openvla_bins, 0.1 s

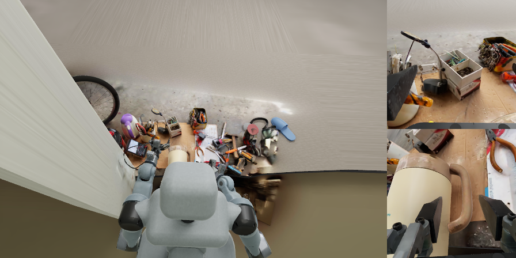R 42 244 1376, -53 -30 80, 76 25 60, 44. L -216 51 1316, 19 -67 71, 98 19 -9, 101. Camera 1421, 3 -53 -85

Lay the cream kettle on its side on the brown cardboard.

123 132 136 122 121 130 109 128 128 128 128 128 128 255
